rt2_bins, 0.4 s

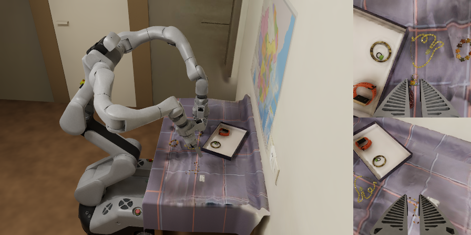R 518 -222 117, 37 16 -91, 41 -91 0, 29. L 511 72 60, 1 0 -100, -100 -1 -1, 27. Camera 539 -1547 1255, -9 82 -56, 99 11 0

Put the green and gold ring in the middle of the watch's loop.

0 128 128 128 128 128 128 192 127 129 118 128 129 125 195
